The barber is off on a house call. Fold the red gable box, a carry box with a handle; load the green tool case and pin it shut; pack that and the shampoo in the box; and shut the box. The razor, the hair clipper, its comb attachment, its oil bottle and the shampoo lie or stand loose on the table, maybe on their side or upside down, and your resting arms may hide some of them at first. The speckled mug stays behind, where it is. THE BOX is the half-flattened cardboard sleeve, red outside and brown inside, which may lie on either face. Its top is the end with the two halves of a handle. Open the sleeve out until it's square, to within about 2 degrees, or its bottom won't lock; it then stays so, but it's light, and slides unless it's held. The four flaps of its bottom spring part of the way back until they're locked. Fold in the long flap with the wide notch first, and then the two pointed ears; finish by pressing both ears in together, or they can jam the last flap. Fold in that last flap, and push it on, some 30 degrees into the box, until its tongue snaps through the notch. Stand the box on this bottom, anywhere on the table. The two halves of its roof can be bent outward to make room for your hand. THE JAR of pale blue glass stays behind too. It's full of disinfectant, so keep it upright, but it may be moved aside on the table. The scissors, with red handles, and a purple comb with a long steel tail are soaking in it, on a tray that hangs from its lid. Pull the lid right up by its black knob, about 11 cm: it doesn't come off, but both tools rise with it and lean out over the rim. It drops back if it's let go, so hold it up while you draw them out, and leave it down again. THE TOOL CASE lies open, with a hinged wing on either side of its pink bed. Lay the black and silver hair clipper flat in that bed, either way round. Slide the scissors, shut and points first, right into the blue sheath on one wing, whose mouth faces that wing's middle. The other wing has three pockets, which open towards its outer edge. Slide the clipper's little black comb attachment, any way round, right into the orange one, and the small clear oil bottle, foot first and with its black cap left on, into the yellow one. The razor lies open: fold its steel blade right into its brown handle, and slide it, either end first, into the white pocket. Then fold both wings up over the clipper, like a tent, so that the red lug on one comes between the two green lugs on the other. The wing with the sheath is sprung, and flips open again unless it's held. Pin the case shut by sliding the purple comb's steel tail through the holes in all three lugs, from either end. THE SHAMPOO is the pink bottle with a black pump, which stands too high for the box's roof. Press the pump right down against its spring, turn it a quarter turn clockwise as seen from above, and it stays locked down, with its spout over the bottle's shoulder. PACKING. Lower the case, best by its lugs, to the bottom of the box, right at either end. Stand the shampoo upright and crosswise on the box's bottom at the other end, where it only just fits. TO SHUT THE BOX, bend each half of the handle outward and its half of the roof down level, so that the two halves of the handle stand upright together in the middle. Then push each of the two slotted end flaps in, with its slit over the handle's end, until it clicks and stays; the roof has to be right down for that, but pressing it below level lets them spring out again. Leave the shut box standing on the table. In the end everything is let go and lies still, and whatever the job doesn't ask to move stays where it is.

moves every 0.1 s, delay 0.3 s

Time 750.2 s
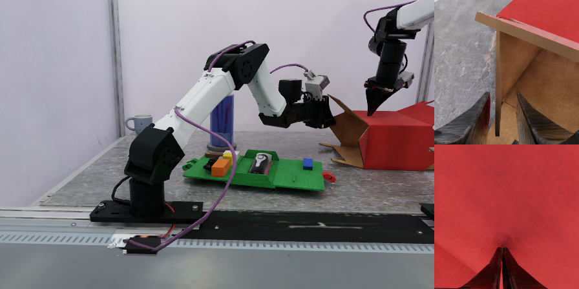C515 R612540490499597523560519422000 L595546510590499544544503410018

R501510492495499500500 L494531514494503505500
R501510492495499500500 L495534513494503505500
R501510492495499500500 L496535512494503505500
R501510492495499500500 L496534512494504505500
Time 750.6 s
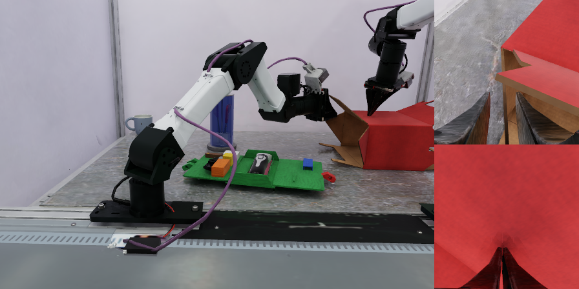C515 R612540490499597523560519422000 L595541513591495541541504409018

R501510492495499500500 L496534512494504505500
R500510492495499500500 L495534513494503505500
R500510492495499500500 L495533513494503505500
R501510492495499500500 L495533514494503505500
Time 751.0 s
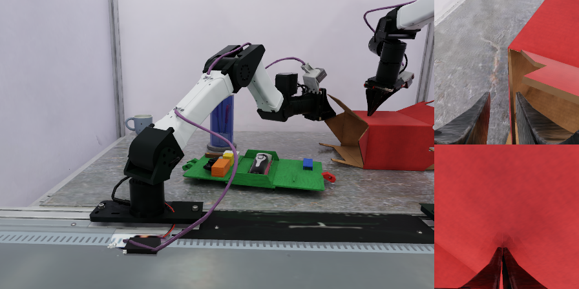C515 R612540490499597523560519422000 L595542514593496537537505407018

R501510492495499500500 L496533514494503505500
R501510492495499500500 L495533514494502505500
R501510492495499500500 L495534512494501505500
R501510492495499500500 L495533510494500504500
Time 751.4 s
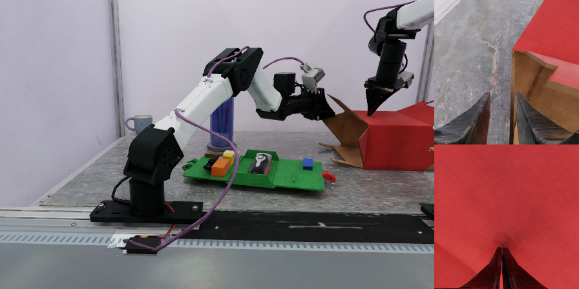C515 R612540490499597523560519422000 L595542516595496532533505406018

R501510492495499500500 L495533508494499504500
R501510492495499500500 L495533508494499504500
R501510492495499500500 L495533509494498504500
R501510492495499500500 L495533509494498504500
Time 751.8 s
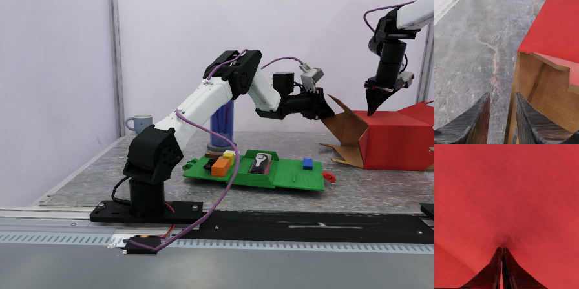C515 R612540490499597523560519422000 L595542517595496530530505405018

R501510492495499500500 L495531508494498504500
R501510492495499500500 L495525505495498504500
R501510492495499500500 L497511503497499502500
R501510492495499500500 L500496501
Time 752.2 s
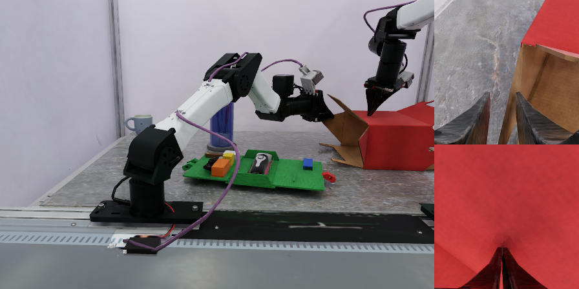C515 R612540490499597523560519422000 L594547518595499530530503405018

R501510492495499500500 L502490501
R501510492495499500500 L502490500
R501510492495499500500 L502491500
R501510492495499500500 L502493500
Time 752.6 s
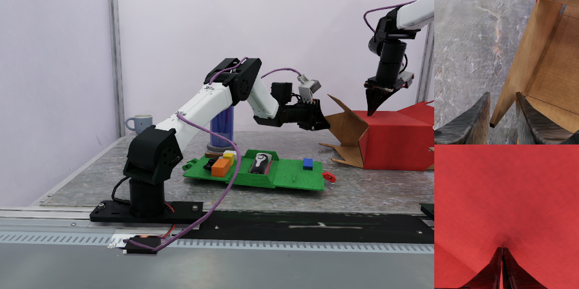C515 R612540490499597523560519422000 L593552519595503531531500405018

R501510492495499500500 L502494500
R501510492495499500500 L501494500
R501510492495499500500 L500494500
R501510492495499500500 L500495500
R501510492495499500500 L500495500
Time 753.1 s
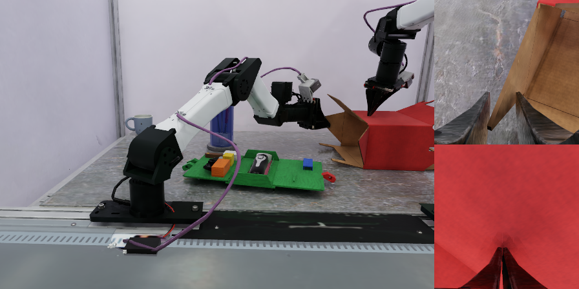C515 R612540490499597523560519422000 L593552519595503531531500405018

R500510492495499500500 L500496500
R501510492495499500500 L500496500
R501510492495499500500 L500496500
R501510492495499500500 L500496500
R501510492495499500500 L500496500
R501510492495499500500 L500496500
R501510492495499500500 L500497500
R501510492495499500500 L500498500
R501510492495499500500
R501510492495499500500 L500498499
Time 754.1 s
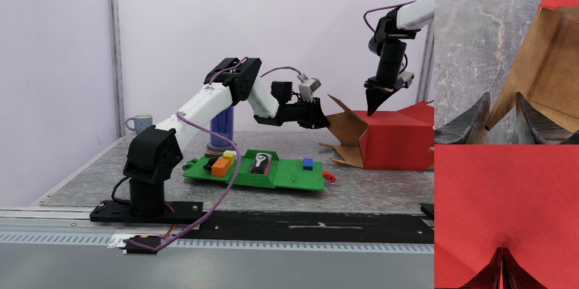C515 R612540490499597523560519422000 L593551519595502531531500405018

R501510492495499500500 L497498499500500500512
R501510492495499500500 L493498499500500500512
R501510492495499500500 L490499498500500500509
R501510492495499500500 L489500497
R501510492495499500500 L487498498
R501510492495499500500 L486497499
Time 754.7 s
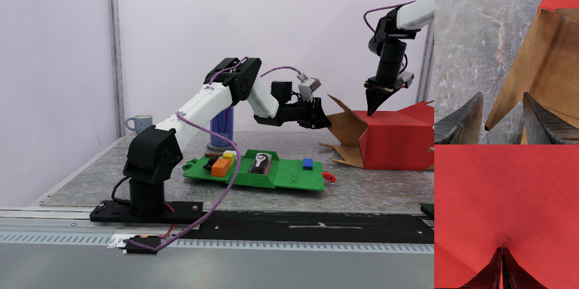C515 R612540490499597523560519422000 L593551519595502531531501405029

R500510492495499500500 L475497495500501500515
R501510492495499500500 L465498490500502501515
R501510492495499500500 L465500477500506503510
R501510492495500500500 L470498468500510505500
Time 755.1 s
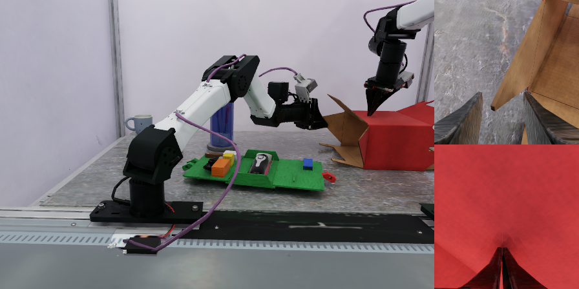C515 R612540490499597523560519422000 L589551519594502533533501406033

R501510492495499500500 L482499457501515507500
R501510492495499500500 L491503449500518509500
R501510492495499500500 L496509444499520510500
R501510492495499500500 L496517441497520512500
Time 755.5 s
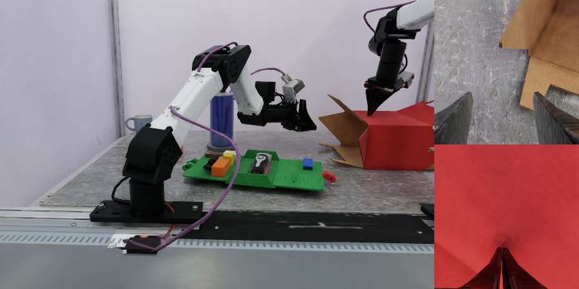C515 R612540490499597523560519422000 L578552515595506532532499405044

R501510492495499500500 L498524439495520513500
R501510492495499500500 L500528436494520514500
R501510492495499500500 L503531436494519513500
R500510492495499500500 L505533437494519512500
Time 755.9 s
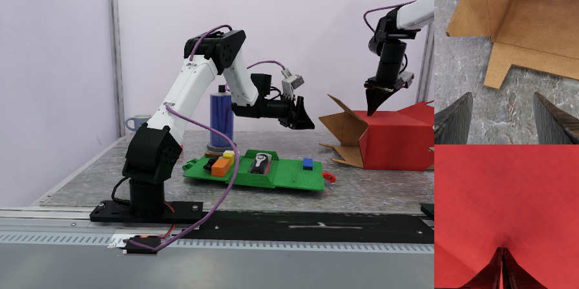C515 R612540490499597523560519422000 L575550502598513517517505402044

R501510492495499500500 L503529451495515509500
R501510492495499500500 L503527455495513508500
R501510492495500500500 L501525458495512507500
R501510492495499500500 L501523458494511507500
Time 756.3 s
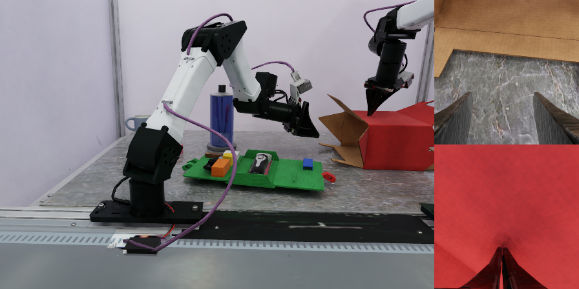C515 R612540490499597523560519422000 L576553489598521505504506400044

R501510492495499500500 L501518463495510506500
R501510492495499500500 L502518467495509505500
R501510492495499500500 L501519471495508505500
R501510492495499500500 L501520473494508505500
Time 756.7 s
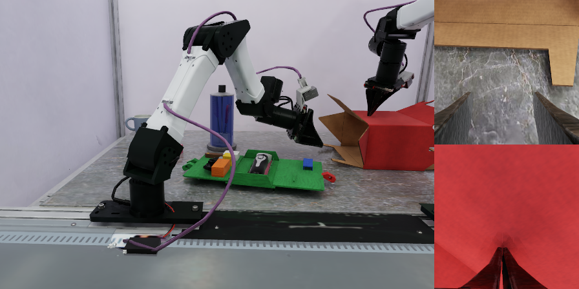C515 R612540490499597523560519422000 L577558480597526497495506400044

R501510492495499500500 L500521473493507505500
R500510492495499500500 L500521474493507505500
R501510492495499500500 L500522474493507504500
R501510492495499500500 L500523474493507504500
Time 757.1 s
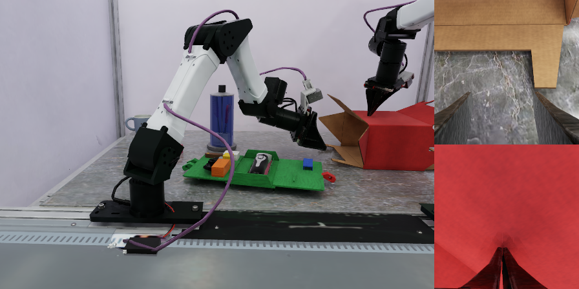C515 R612540490499597523560519422000 L579559477596527495492507401044

R501510492495500500500 L499524474493507505500
R501510492495499500500 L498523477493506504500
R501510492495499500500 L497522479493505504500
R501510492495500500500 L496522480492505504500
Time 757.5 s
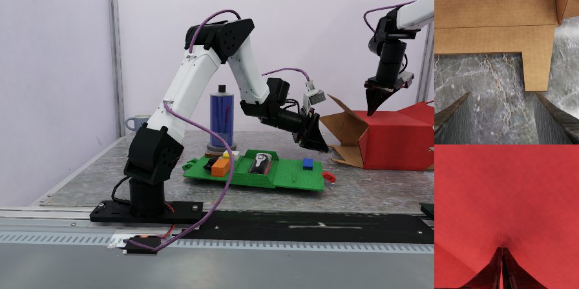C515 R612540490499597523560519422000 L580560475596528493490508401044

R501510492495499500500 L496521481492505504500
R501510492495499500500 L497520481493505504500
R501510492495499500500 L497520483493504504500
R501510492495499500500 L497517486494503503500
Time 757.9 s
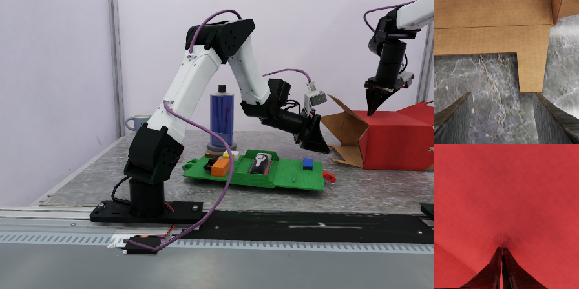C515 R612540490499597523560519422000 L580560474596528492489507401044

R501510492495499500500 L498513492496502502500
R501510492495499500500 L498510496497501502500
R501510492495500500500 L499508499
R501510492495499500500 L499505501
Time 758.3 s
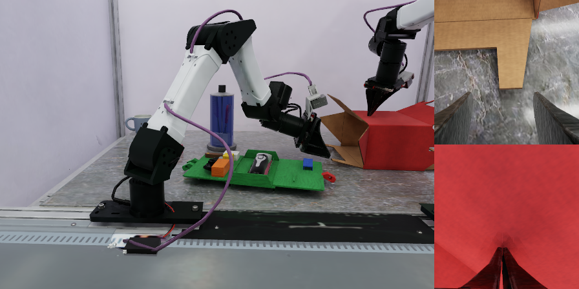C515 R612540490499597523560519422000 L579563470595530487486503401044

R501510492495499500500 L500501502
R501510492495499500500 L501498503
R501510492495500500500 L501497503
R501510492495499500500 L501497503
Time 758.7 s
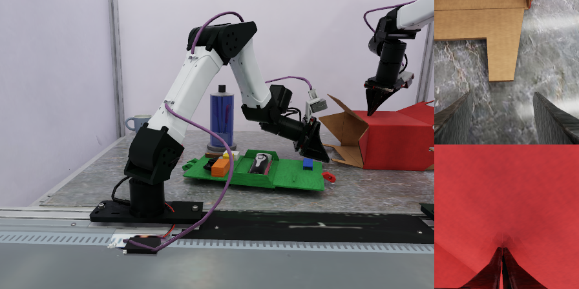C515 R612540490499597523560519422000 L579566469594532486485500401044

R501510492495499500500 L501497503
R501510492495499500500 L501497503
R500510492495499500500 L501497503
R501510492495499500500 L501497503
R501510492495500500500 L501497503
R501510492495500500500 L501497503
R501510492495499500500 L501497503
R501510492495500500500 L501497502
R501510492495500500500 L501497502
R501510492495499500500 L501498502
R501510492495499500500 L501498502
R501510492495500500500 L500498502
R501510492495499500500
R501510492495499500500
R501510492495499500500
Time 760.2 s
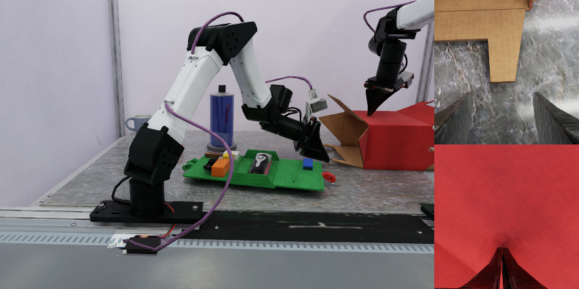C515 R612540490499597523560519422000 L579565469594531486485500401044

R501510492495499500500 L504501499
R501510492495500500500 L507503499
R501510492495500500500 L509504499
R500510492495499500500 L512506498500501500500
R501510492495499500500 L510506497
R501510492495500500500 L510507497
R501510492495500500500 L509507497
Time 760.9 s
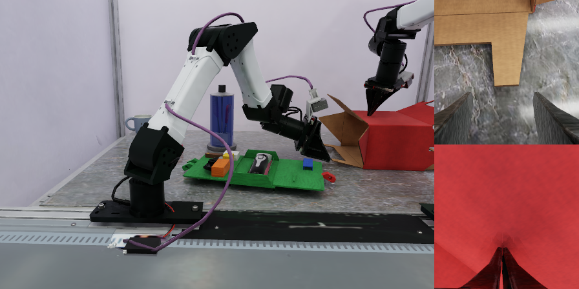C515 R612540490499597523560519422000 L580566470594531486485501401044

R501510492495500500500 L508506498
R501510492495500500500 L509506498
R501510492495500500500 L510506498
R501510492495500500500 L510505498
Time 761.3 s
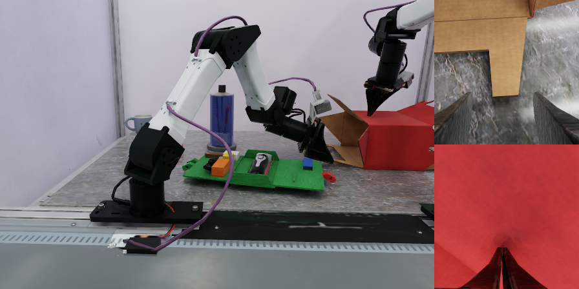C515 R612540490499597523560519423000 L582567469594531485483502401044

R501510492495500500500 L508504498
R501510492495500500500 L505504498
R501510492495499500500 L503503499
R501510492495500500500 L503503500
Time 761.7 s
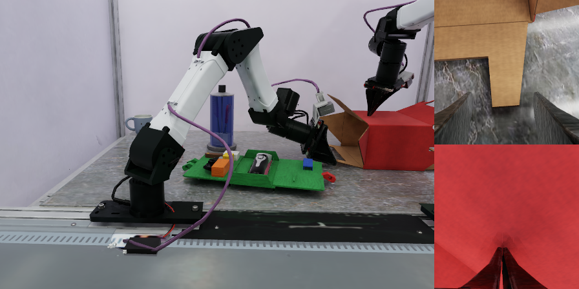C515 R612540490499597523560519423000 L584568469594531484483502402044

R501510492495500500500 L503503500499499500472
R501510492495500500500 L503503499499499500472
R500510492495499500500 L502502499499499500480
R500510492495499500500 L502502500500499500495
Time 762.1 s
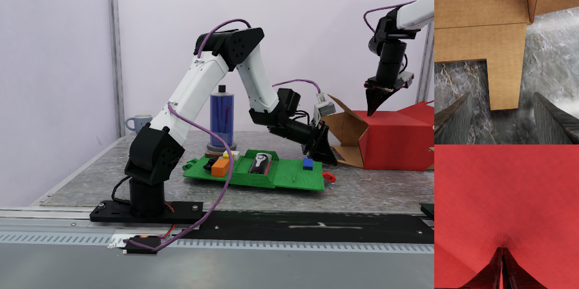C515 R612540490499597523560519423000 L585568469594531485483502401036

R501510492495500500500 L502502500500499501495
R501510492495500500500 L502502500500499501495
R501510492495500500500 L501501500500499500505
R501510492495500500500
R501510492495500500500
R501510492494500500500
R501510491494500500500
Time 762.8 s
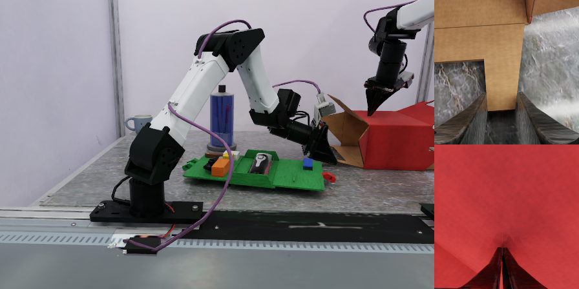C515 R612540490500597523560519423000 L585568468594530484483501401022

R500510491495500500500
R500510492495500500500
R500510491494500500500
R501510492494500500500
R501510492494500500500
R500510492494500500500 L501496500500500499500
R500510492495500500500 L502491500500500497500
R500510492495500500500 L504487499500500495500
R501510492494500500500 L505483499500500493500
R501510491494500500500 L507479500501501491500
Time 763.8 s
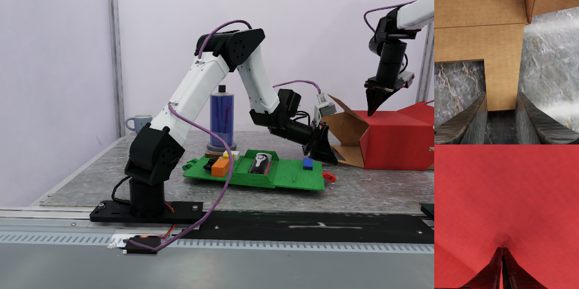C515 R613540490500597524560519423000 L585568468594530484483500401022

R500510491494500500500 L507475500501501490500
R500510491494500501500 L509472500502502489500
R499510491494499501500 L510469499503502488500
R499510491494499501500 L512467499505503486500
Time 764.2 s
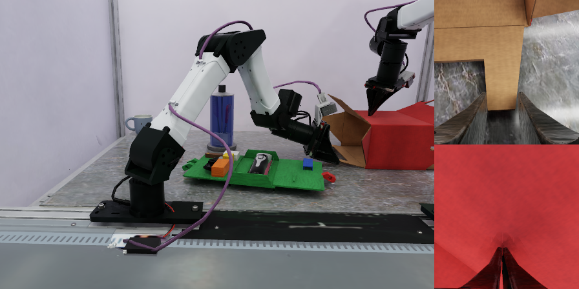C515 R613540490500597524560519422000 L586568468595528486486497401022

R498510491494499501500 L514465499506503486500
R498510491494499501500 L515465499507504485500
R497510491494499501500 L516464499507504485500
R497510491494499501500 L517464499507504485500
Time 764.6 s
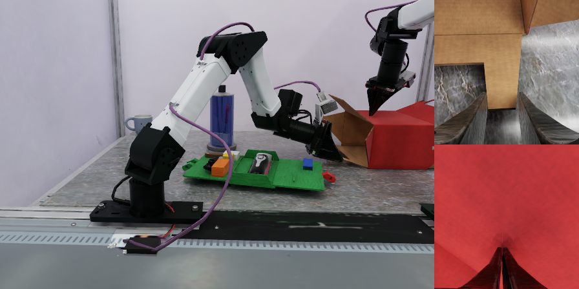C515 R614540490501597524560519422000 L589565468596523486488493401022

R496510491494499502500 L519463499508504485500
R495510491494499502500 L521462499508504485500
R494510491494499502500 L523461499509504485500
R494510491494499502500 L519462500509504487500
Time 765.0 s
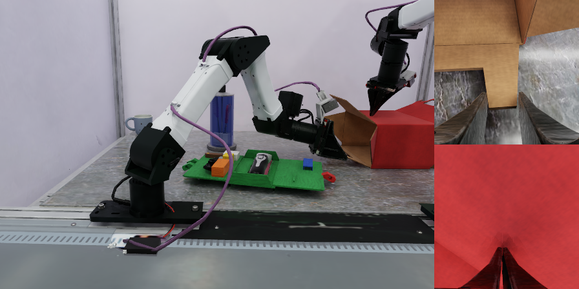C515 R615539491502597524560519422000 L591564468598517487488492401022

R494510491494499502500 L518464500509504488500
R494510491494499502500 L516466500509503489500
R493510491494499503500 L518466499510503489500
R493510491494499503500 L518467499510503489500
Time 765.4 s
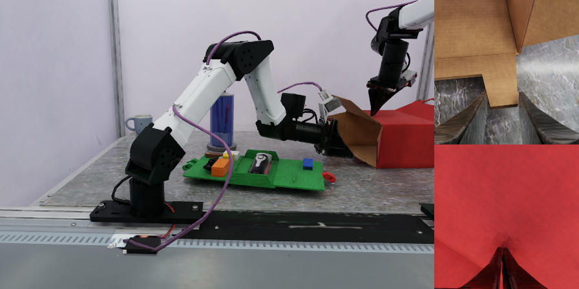C515 R615539491503597525560518422000 L595562467598512486487491401022

R493510491494498503500 L519467499510504490500
R492510491494498503500 L520467498510504489500
R492510491493498503500 L517468498510504490500
R492510490493498503500 L513469498510504491500
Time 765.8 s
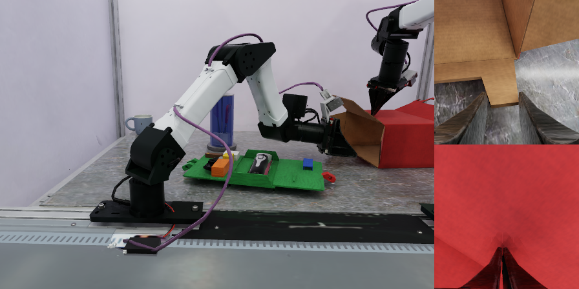C515 R615539491503597525560518422000 L597562467599510487488490401022

R493510490493499502500 L511469497510504491500
R494510491494499502500 L511469497511504491500
R496510491494499501500 L510469498511504491500
R497510491494499500500 L510469498511504491500
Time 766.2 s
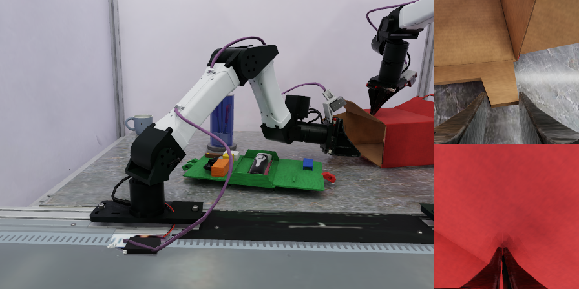C515 R615539491501597525560520422000 L599562468599509487488490401022

R498510491494499499500 L510469498511505491500
R498510491494499499500 L509469498511505491500
R499511491494499499500 L509469497511505492500
R499510491494500499500 L509469497511505492500
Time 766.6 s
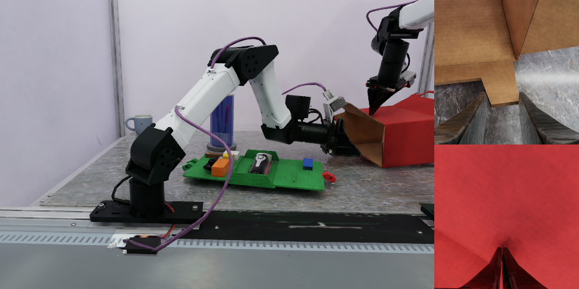C515 R614539491499597525560521422000 L599562468599509488489490401022

R499510491494500499500 L509469498511504492500
R499510491494500499500 L509469498511504492500
R499510491494500499500 L509469498510504492500
R500511492494500498500 L508470498510504492500
R500511492494500498500 L507471498509504492500
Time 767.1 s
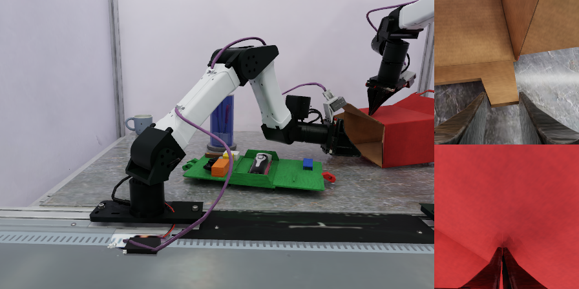C515 R613539491498597525560521422000 L599562468599508488488491401022

R501510492494500498500 L503479498506503494500
R501510493495500497500 L496492498
R502510494495500497500 L494497499
R502510495496500497500 L494498499
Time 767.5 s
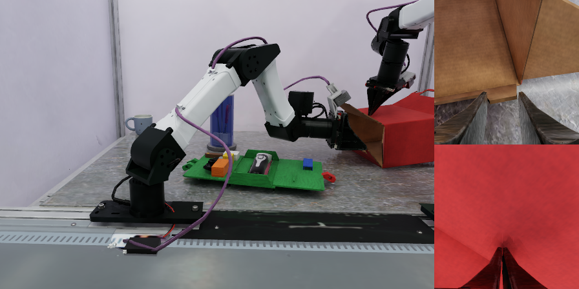C515 R613539490497597523560521422000 L603555467599502485485502401022

R502510495496500497500 L494499499
R502510495496500497500 L495499500
R502510495496500497500 L495499500
R502510496496500497500 L495499500
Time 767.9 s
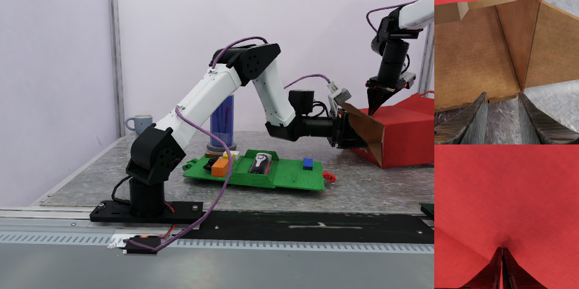C515 R613539490497597523560520422000 L603555467599502485485502401021

R502510496496500497500 L496500500
R502510497497500497500 L498500501
R502509498497500497500 L500501503
R502509498497500497500 L500501503
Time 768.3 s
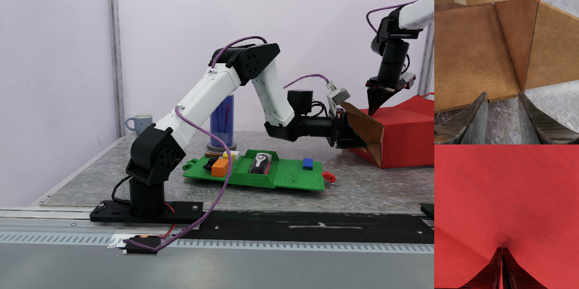C515 R613539489497597522559520422000 L602554466599501483483502401021

R502509498498500497500 L500502503
R502500501500500498500 L502503503
R501491504502500499500 L503504503500498501500
R509490505 L505505503
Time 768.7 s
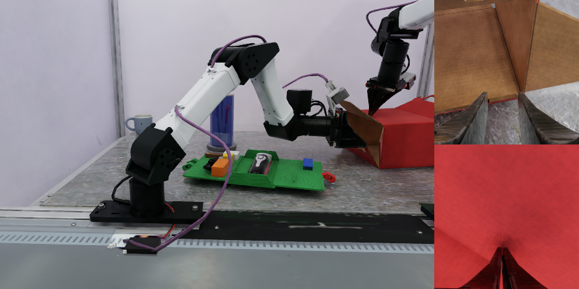C515 R613539489497598522559519422000 L602554466599501483483501401021

R518490507 L506506503501498500500
R525490509 L506506503
R531490510502500498500 L506506503
R526493509503500498500 L506506503
R525497507504500496500 L505507504
R523501506504501494500 L504507505
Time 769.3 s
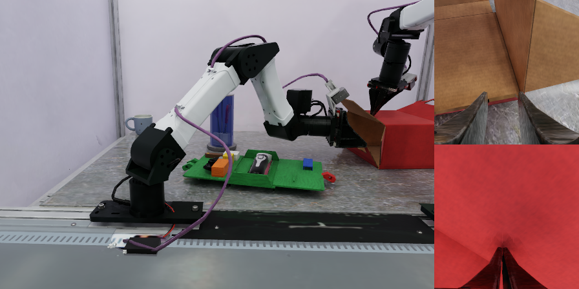C515 R614540489494598518560518422000 L602554466598501483483501402021

R522505506503501493500 L503507505
R523508505502502491500 L502506505
R524512504500502490500 L502506505
R524512504500502490500 L501507505501499500517
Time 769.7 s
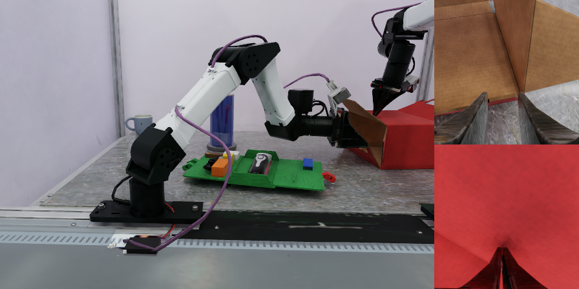C515 R615540488491598517560519423000 L603554465599501483483501401021

R524511504500502490500 L500507504501499501517
R523511504500502490500 L498511503500498502514
R524511504500502490500 L494524499495499506500
R524511505500502490500 L493527497493499507500
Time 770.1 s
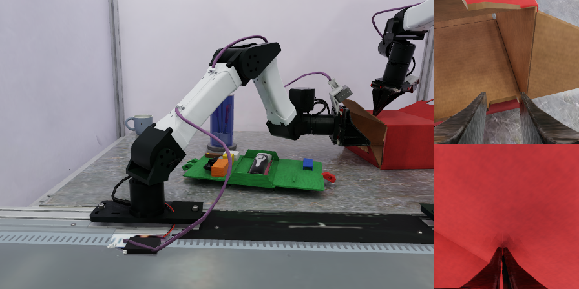C515 R615540488491598517560519423000 L605549467598497483483507402036

R524511504500502490500 L493527496493500507500
R524511504500502490500 L495526495493500507500
R524511505500502490500 L496522495494500506500
R524511504500502490500 L498514497496501504500
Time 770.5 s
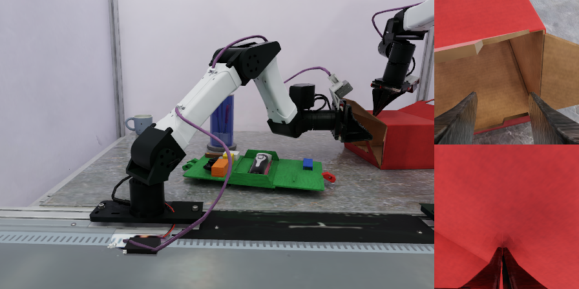C515 R615540488491598517560519423000 L605549467599497484484509402037

R524511504500502490500 L493506498
R523511505500502490500 L489500499
R524511505500502490500 L486497498
R524511505500502490500 L486491500
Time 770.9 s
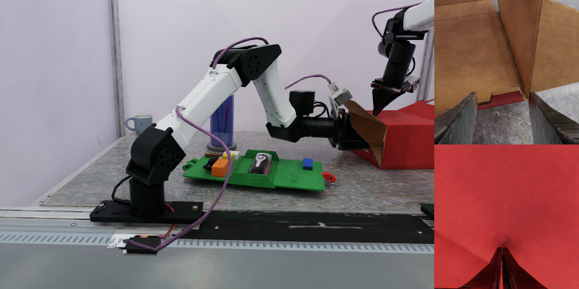C515 R615540488491598517560519423000 L604555466599501484484503401037

R524511505500502490500 L489482501504501496500
R524511504500502490500 L491476501505501494500
R524511505500502490500 L492471500506502493500
R524511505500502490500 L493467500507503492500
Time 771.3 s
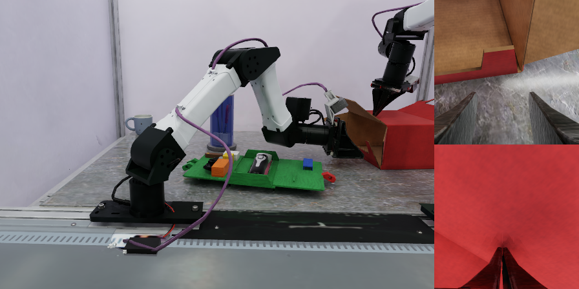C515 R615540488491598517560519423000 L599562465599506485485497401037

R524511505500502490500 L494463501508503492500
R524511505500502490500 L498461501508503492500
R524511505500502490500 L500460501508502492500
R524511505500502490500 L503458501508503492500
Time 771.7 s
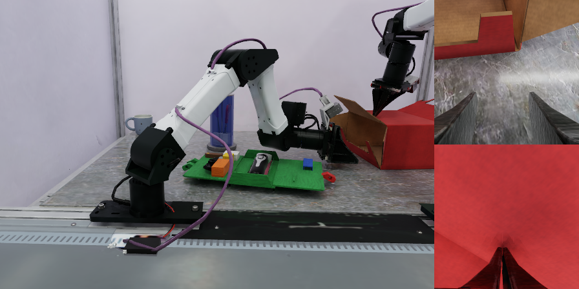C515 R615540488491598517560519423000 L596565465599507486486495401037

R524511505500502490500 L503459501508502492500
R524511505500502490500 L503459501508503492500
R524511505500502490500 L503460501508502492500
R524511505500502490500 L503463501508502492500
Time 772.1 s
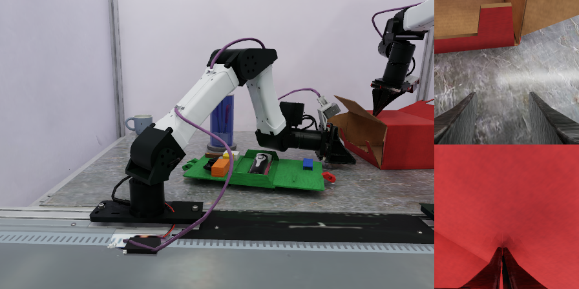C515 R615540488491598517560519423000 L595565465599508486486495401037

R524511505500502490500 L502474501506501494500
R524511505500502490500 L500489500503501497500
R524511505500502490500 L499504500
R524511505500502490500 L499509500498500502500
